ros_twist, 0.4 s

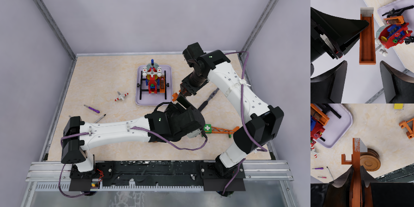R 302 -133 214, 27 7 -96, -74 -63 -25, 11. L 235 -92 262, 81 -30 -50, -26 58 -77, 59. Camera -114 -18 855, 49 2 -87, 0 -100 -2

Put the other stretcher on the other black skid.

right_twist: {linear: {x: 0.000, y: 0.000, z: 0.000}, angular: {x: 0.00, y: 0.00, z: 0.00}}
right_gripper: {position: 0.000}
left_twist: {linear: {x: 0.001, y: 0.000, z: 0.001}, angular: {x: 0.00, y: 0.00, z: 0.00}}
left_gripper: {position: 0.059}
